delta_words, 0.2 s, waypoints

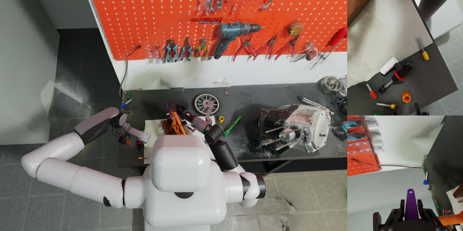R 10 955 556, -72 23 65, 10 97 -23, 25. L -249 1091 435, 0 100 1, -41 1 -91, 33. Camera 1152, 1 88 47, 100 -1 0

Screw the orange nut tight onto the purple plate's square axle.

R right 0 close 25 L down 8 near 1 tipaway 0 open 1
